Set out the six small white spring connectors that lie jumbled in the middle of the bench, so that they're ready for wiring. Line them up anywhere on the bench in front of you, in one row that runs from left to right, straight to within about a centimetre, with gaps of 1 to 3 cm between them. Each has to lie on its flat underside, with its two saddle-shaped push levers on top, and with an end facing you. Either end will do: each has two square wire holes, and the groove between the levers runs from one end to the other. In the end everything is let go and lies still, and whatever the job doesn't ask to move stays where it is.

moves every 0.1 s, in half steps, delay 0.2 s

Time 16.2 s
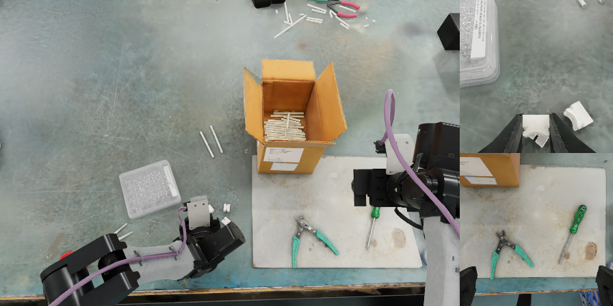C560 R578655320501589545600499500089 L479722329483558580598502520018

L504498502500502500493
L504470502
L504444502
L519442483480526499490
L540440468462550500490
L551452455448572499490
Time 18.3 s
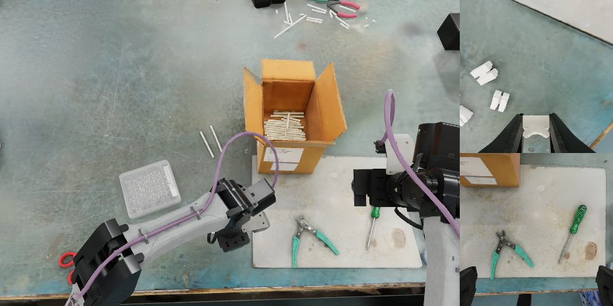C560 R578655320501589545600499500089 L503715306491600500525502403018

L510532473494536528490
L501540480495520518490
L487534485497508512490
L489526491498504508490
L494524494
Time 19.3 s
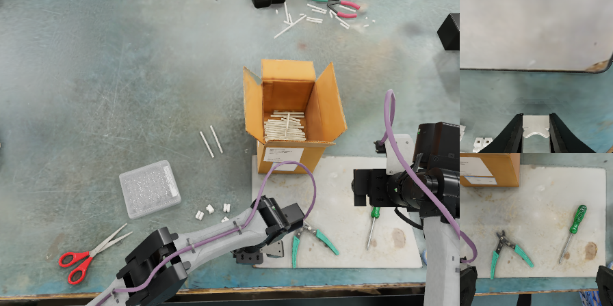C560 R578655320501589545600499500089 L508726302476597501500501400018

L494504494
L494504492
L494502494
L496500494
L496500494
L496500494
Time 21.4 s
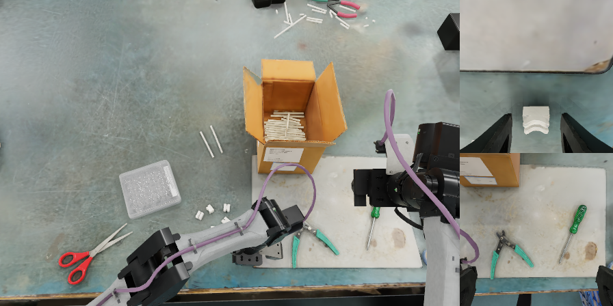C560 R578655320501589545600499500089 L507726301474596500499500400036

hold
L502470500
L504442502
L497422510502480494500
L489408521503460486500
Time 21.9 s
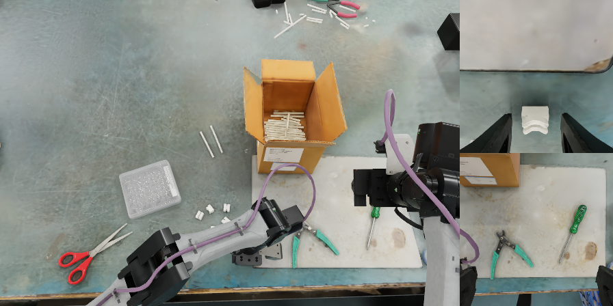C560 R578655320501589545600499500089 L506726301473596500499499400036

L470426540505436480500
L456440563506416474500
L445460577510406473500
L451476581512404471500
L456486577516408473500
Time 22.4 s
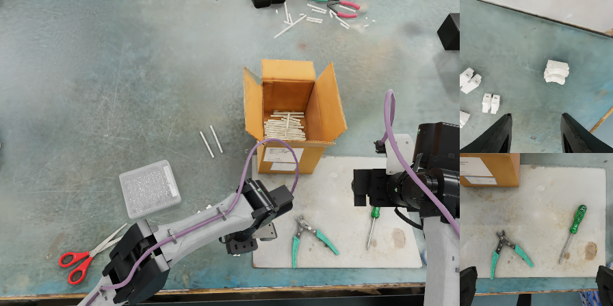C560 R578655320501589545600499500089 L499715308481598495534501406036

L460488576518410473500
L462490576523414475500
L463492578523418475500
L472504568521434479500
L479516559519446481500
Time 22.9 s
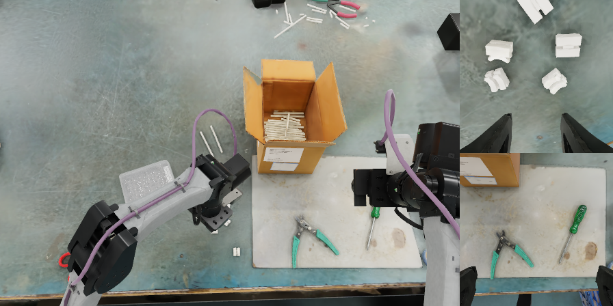C560 R578655320501589545600499500089 L484716322493600496581503441036

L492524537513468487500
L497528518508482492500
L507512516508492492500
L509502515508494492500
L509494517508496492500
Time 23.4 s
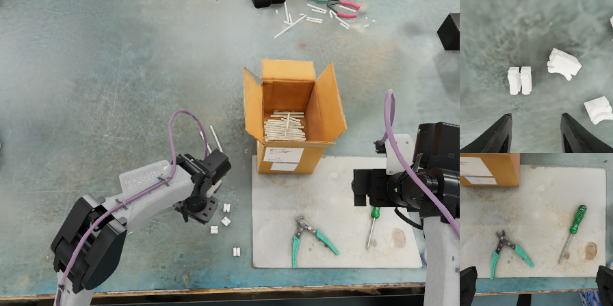C560 R578655320501589545600499500089 L479722324495600497589503455036

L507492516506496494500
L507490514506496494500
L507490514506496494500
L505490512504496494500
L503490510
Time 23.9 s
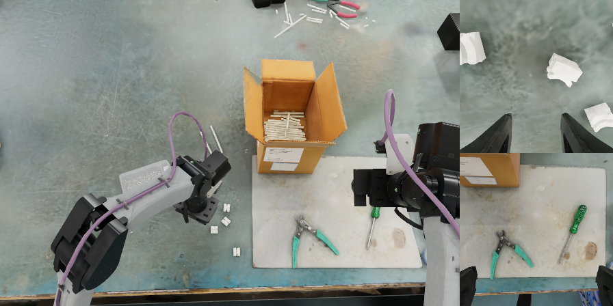C560 R578655320501589545600499500089 L480723326497600499590502456036

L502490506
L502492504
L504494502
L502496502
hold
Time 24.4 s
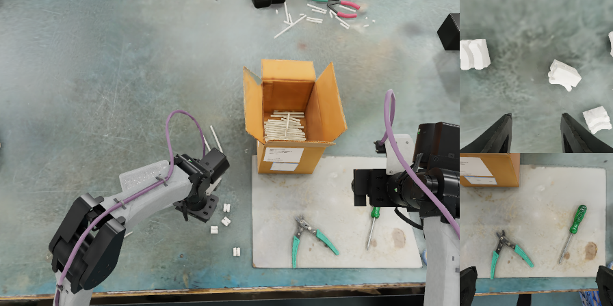C560 R578655320501589545600499500089 L480722327499600500590501457036

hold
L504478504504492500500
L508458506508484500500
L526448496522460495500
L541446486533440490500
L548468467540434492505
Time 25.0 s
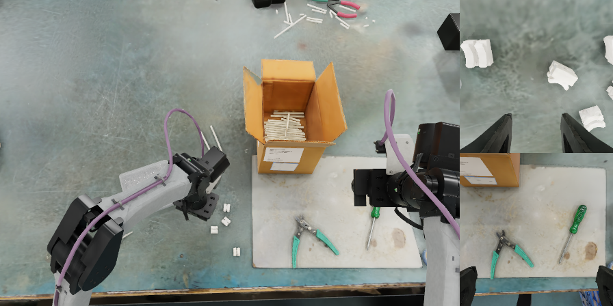C560 R578655320501589545600499500089 L481718328501600503593500464036

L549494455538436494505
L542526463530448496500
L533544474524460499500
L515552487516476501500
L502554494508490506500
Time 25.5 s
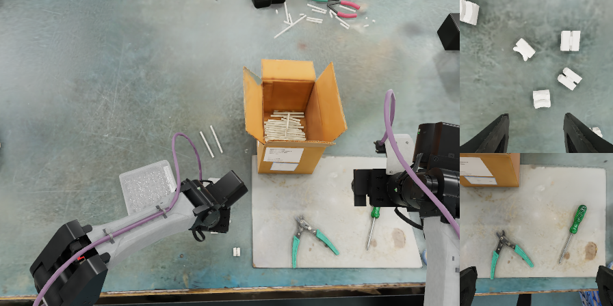C560 R578655320501589545600499500089 L492715317502597522600499495041

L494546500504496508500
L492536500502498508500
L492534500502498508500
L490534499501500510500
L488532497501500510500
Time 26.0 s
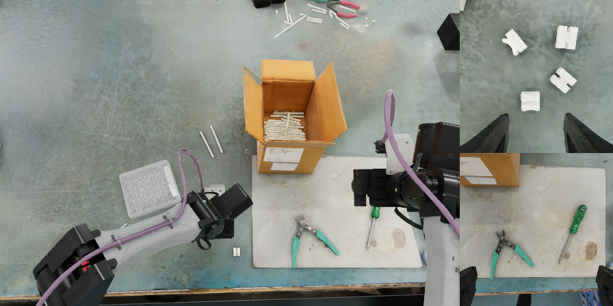C560 R578655320501589545600499500089 L493717317503597525600497499041

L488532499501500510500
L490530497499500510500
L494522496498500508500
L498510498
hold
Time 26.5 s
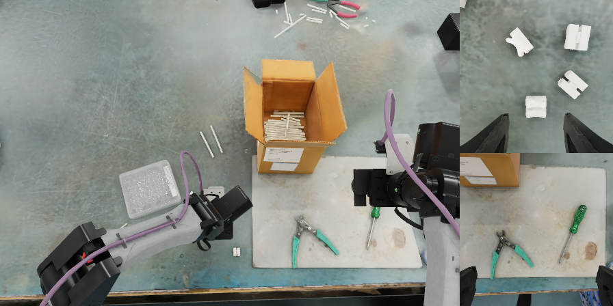C560 R578655320501589545600499500089 L491721317499597525600501499041

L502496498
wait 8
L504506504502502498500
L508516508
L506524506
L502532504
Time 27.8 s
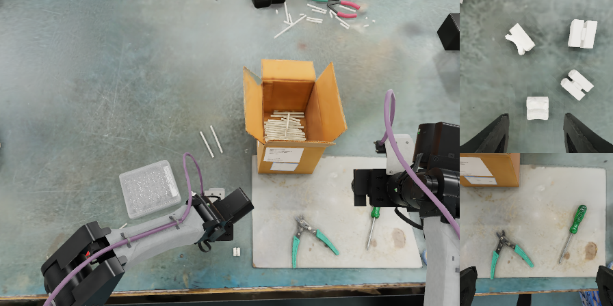C560 R578655320501589545600499500089 L491722317499597525600502499041

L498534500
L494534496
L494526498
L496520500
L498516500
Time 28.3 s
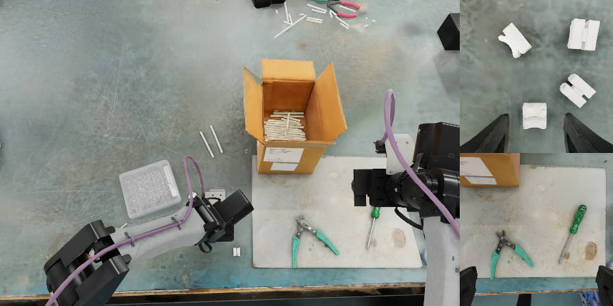C560 R578655320501589545600499500089 L491725317499597526600501499041

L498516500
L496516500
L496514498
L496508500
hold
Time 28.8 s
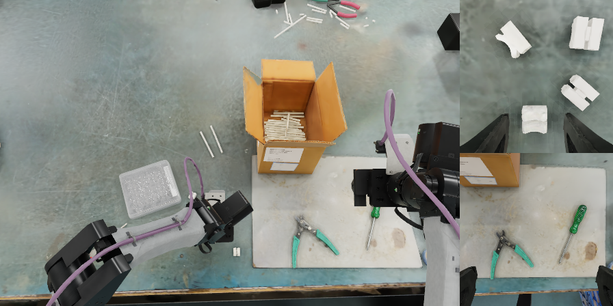C560 R578655320501589545600499500089 L491726317499597526600501499041

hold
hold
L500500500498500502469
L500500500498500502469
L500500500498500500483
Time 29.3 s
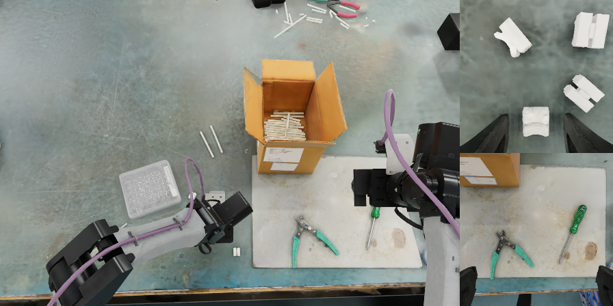C560 R578655320501589545600499500089 L491727317499597526600501498023

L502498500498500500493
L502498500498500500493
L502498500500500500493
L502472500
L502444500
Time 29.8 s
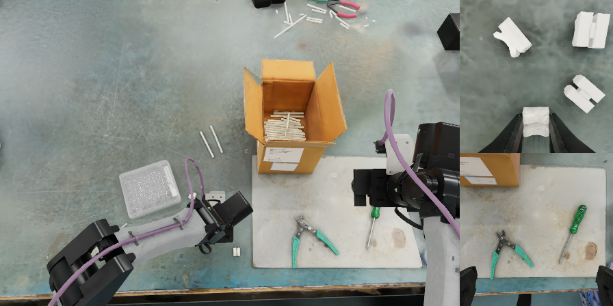C560 R578655320501589545600499500089 L491727317499597526600502498018

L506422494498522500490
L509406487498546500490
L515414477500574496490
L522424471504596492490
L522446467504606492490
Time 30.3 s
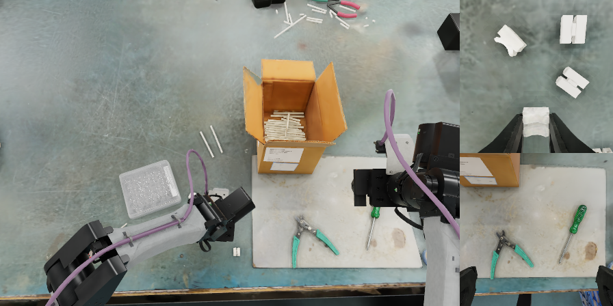C560 R578655320501589545600499500089 L492719316500597524598504482018

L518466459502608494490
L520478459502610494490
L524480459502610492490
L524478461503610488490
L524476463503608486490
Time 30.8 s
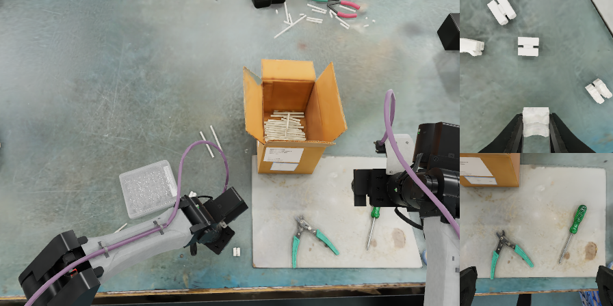C560 R578655320501589545600499500089 L493716309512598516569503428018

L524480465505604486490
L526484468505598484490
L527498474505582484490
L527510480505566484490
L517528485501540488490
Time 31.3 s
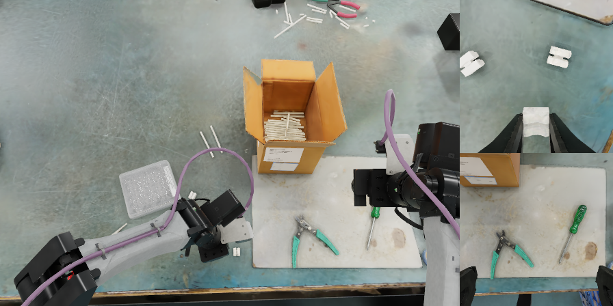C560 R578655320501589545600499500089 L496716302521598504512502401018

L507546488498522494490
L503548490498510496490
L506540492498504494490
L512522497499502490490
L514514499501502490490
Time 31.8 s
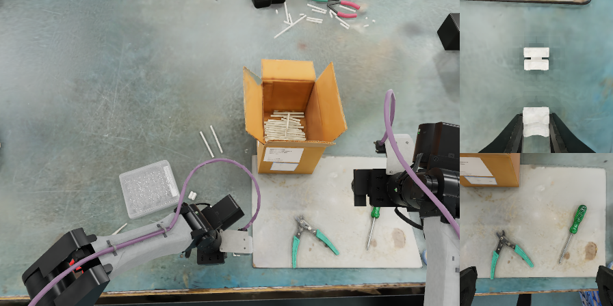C560 R578655320501589545600499500089 L495724301521598501500501400018

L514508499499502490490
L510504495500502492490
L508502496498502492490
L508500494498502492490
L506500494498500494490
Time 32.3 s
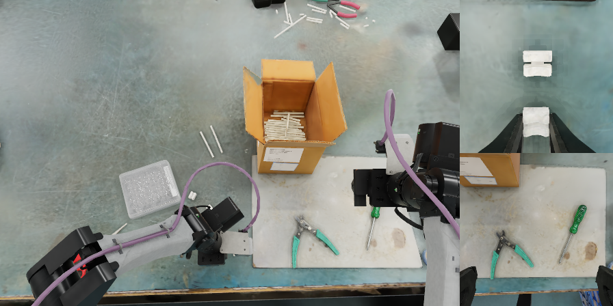C560 R578655320501589545600499500089 L497726301522597502500502400018

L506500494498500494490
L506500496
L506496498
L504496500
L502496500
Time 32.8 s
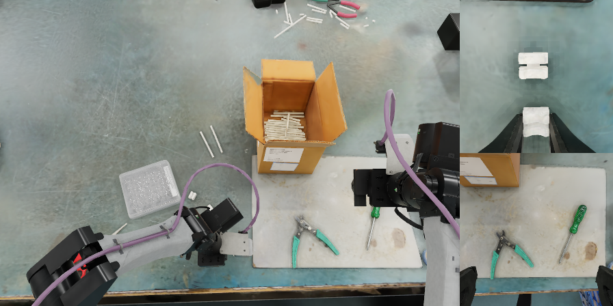C560 R578655320501589545600499500089 L497726301524597501499501400018

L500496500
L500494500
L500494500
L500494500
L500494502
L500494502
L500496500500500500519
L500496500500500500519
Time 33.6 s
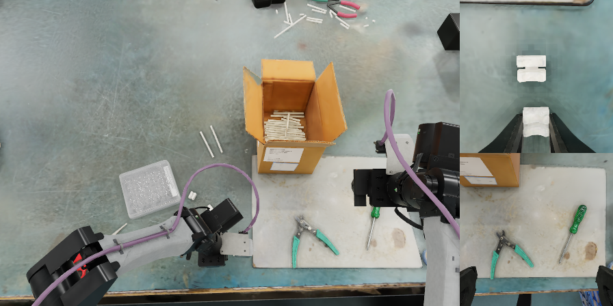C560 R578655320501589545600499500089 L497727300525597500499500400020

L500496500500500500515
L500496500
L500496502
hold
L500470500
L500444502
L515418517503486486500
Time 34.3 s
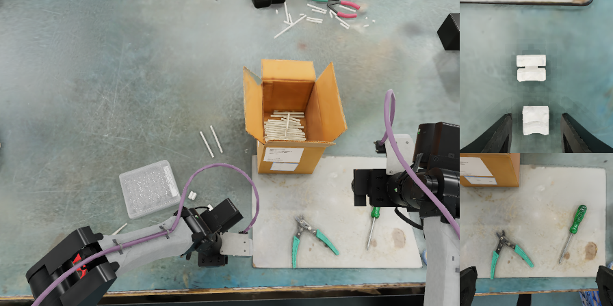C560 R578655320501589545600499500089 L497726300524597500499500400036

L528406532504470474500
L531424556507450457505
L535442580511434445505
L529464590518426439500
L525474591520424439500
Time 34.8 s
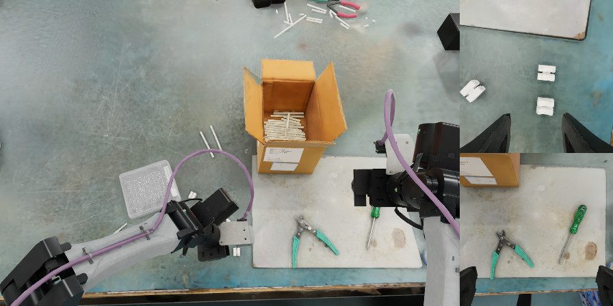C560 R578655320501589545600499500089 L500711307541590512523503403040

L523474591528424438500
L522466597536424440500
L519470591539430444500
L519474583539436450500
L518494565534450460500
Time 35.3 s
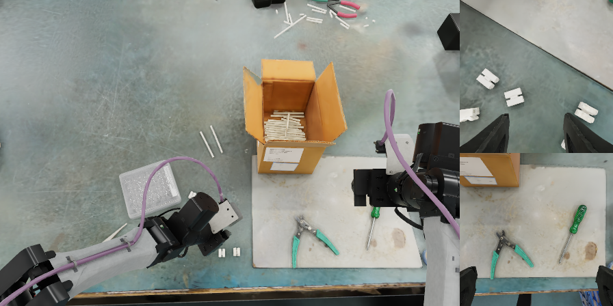C560 R578655320501589545600499500089 L499712318553574543562501421040

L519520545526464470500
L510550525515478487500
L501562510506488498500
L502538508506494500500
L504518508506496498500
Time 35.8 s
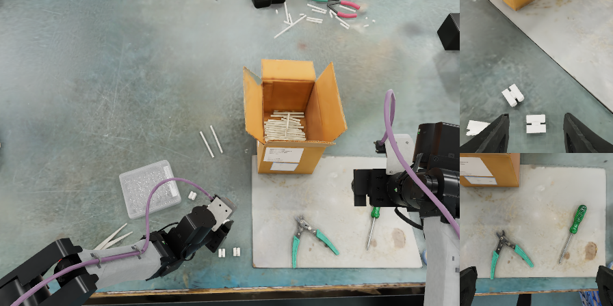C560 R578655320501589545600499500089 L500718323551565557574501432040

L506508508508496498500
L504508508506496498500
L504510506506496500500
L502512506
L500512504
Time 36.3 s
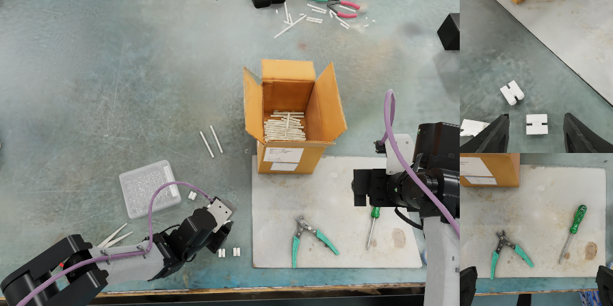C560 R578655320501589545600499500089 L500718323552563558574501433041

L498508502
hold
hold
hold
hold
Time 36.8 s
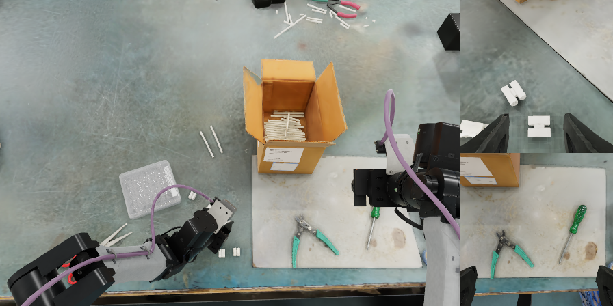C560 R578655320501589545600499500089 L500720324551562560575502434041

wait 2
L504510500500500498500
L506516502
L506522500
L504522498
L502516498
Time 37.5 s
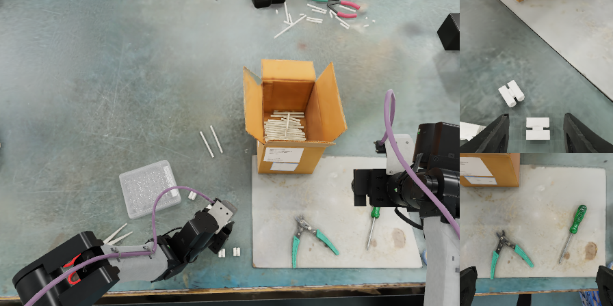C560 R578655320501589545600499500089 L501723324550562560575502434041

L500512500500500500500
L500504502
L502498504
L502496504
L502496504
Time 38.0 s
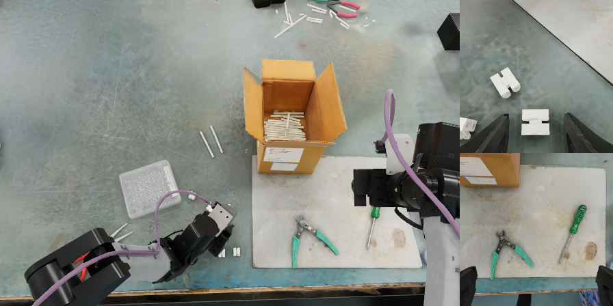C560 R578655320501589545600499500089 L500726323550563559575502434041

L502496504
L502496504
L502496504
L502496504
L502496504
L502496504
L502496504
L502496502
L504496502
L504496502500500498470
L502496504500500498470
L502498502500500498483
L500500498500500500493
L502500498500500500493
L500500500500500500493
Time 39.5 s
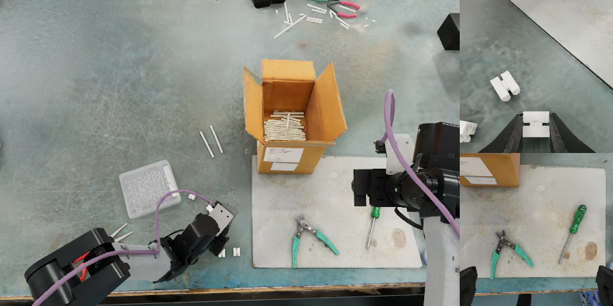C560 R578655320501589545600499500089 L501725323550563559575502434018

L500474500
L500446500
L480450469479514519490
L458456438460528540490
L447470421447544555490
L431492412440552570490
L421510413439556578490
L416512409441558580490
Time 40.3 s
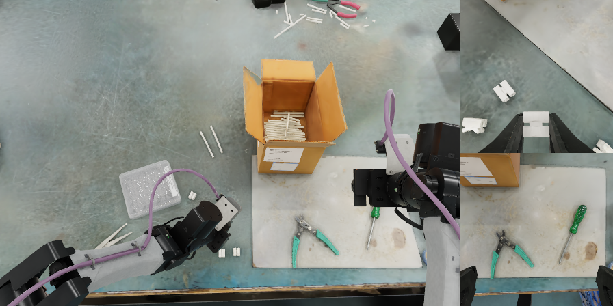C560 R578655320501589545600499500089 L500713320547577543565503424018

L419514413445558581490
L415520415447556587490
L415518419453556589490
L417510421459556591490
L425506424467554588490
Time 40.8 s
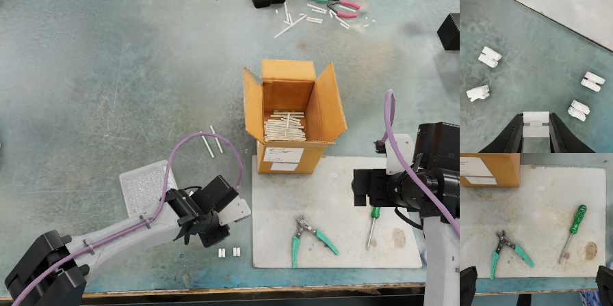C560 R578655320501589545600499500089 L495711313518598511538504407018

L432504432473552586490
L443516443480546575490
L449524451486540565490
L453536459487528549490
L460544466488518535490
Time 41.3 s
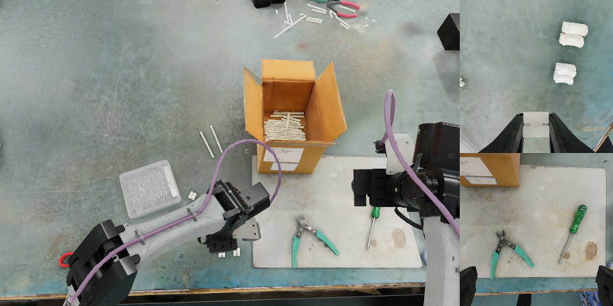C560 R578655320501589545600499500089 L493716305480598503508505400018

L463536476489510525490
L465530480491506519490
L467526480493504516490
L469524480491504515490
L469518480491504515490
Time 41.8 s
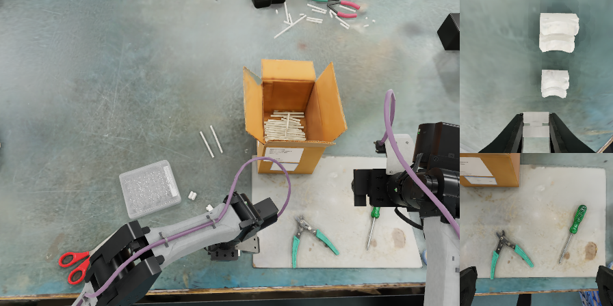C560 R578655320501589545600499500089 L491723304472596503501504400018

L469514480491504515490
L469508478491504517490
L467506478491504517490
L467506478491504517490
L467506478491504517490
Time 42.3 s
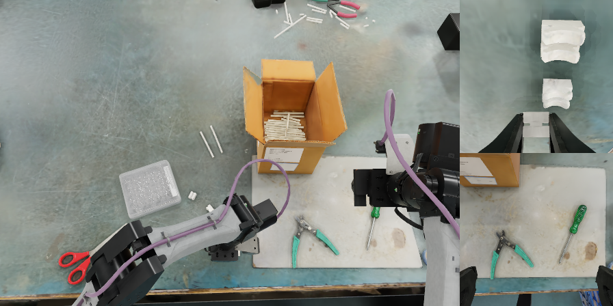C560 R578655320501589545600499500089 L492724304473596504501504400018

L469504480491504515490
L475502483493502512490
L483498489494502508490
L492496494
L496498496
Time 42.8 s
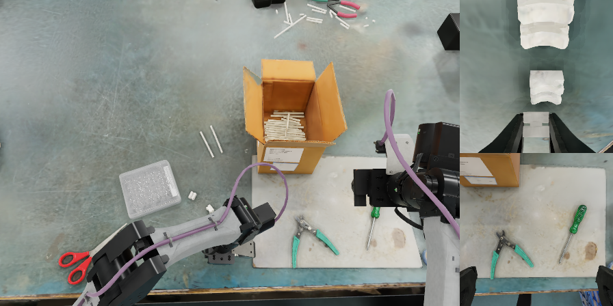C560 R578655320501589545600499500089 L488725301467594501500501400018

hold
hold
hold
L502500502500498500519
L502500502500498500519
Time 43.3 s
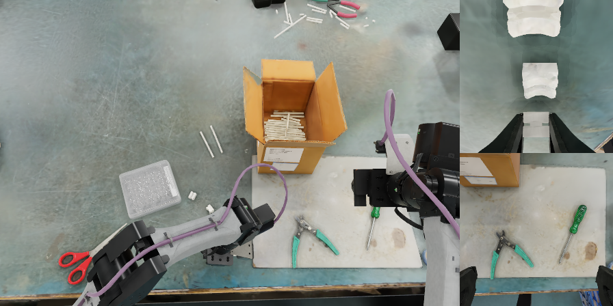C560 R578655320501589545600499500089 L487725301466594500499500400018

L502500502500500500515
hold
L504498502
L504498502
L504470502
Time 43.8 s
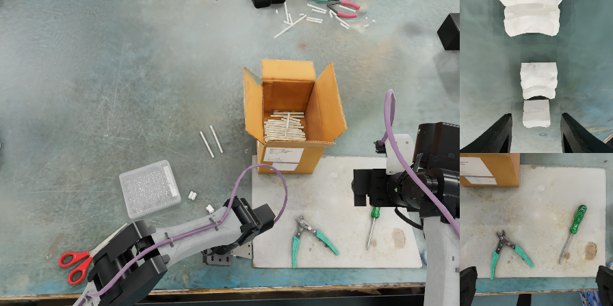C560 R578655320501589545600499500089 L487725301465594500499500400036

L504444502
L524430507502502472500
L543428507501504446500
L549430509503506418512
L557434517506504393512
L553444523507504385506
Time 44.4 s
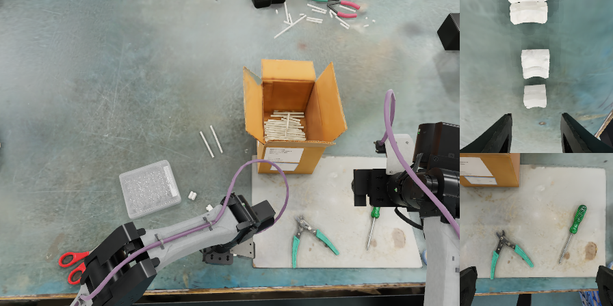C560 R578655320501589545600499500089 L489716300483599500497499400044

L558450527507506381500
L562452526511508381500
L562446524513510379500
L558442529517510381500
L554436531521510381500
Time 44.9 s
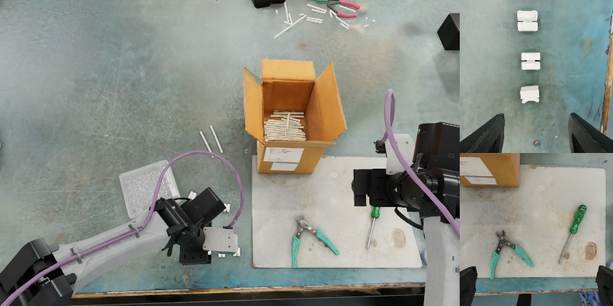C560 R578655320501589545600499500089 L487715299534594498500498400048

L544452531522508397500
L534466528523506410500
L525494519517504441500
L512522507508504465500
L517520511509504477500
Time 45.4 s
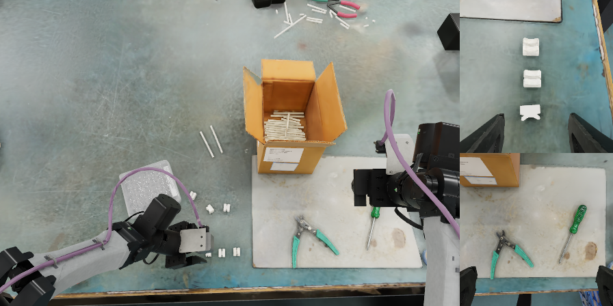C560 R578655320501589545600499500089 L487720299572569500502498400048

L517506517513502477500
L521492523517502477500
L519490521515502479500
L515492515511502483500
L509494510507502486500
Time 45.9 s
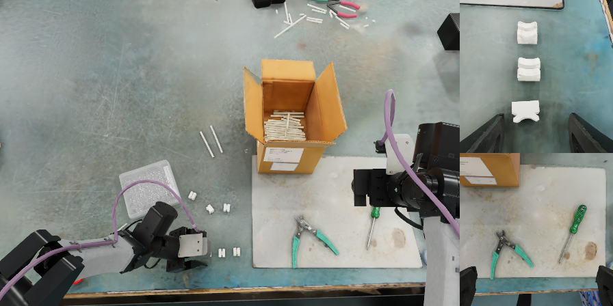C560 R578655320501589545600499500089 L488726299574567500501499400048

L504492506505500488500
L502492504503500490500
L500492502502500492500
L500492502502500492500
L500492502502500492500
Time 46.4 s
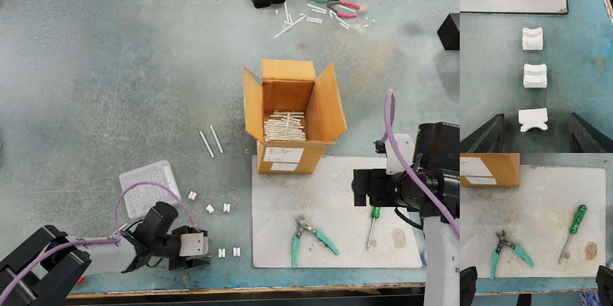C560 R578655320501589545600499500089 L489726300576565501500501400048

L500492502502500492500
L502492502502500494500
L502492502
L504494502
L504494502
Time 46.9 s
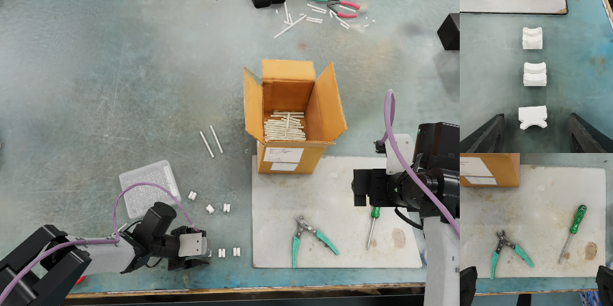C560 R578655320501589545600499500089 L488726300577563501501500400048

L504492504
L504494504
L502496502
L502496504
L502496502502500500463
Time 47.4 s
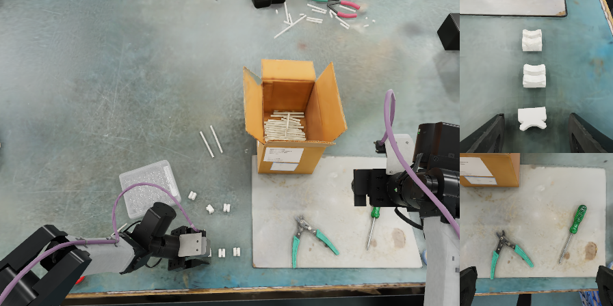C560 R578655320501589545600499500089 L489726300578563501501501400048

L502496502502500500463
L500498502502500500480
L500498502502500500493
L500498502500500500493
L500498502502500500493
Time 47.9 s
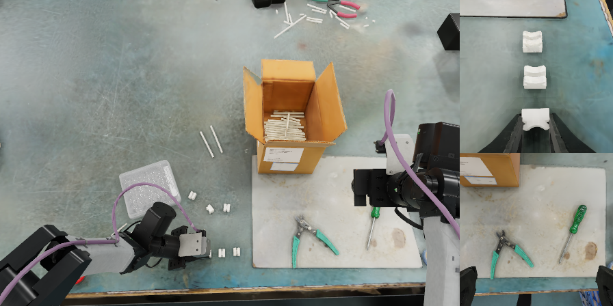C560 R578655320501589545600499500089 L489726300578562501500501400018

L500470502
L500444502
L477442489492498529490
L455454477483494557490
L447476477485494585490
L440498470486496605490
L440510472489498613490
